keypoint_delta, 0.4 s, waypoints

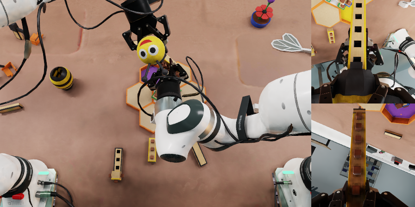R 25 759 435, -3 30 95, -91 39 -15, 32. L -9 666 415, 38 62 -69, 91 -38 16, 63. Camera 1042, -1 93 36, 100 2 0

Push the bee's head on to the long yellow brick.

R499500500472513495530488505 L502505501464514494537484507
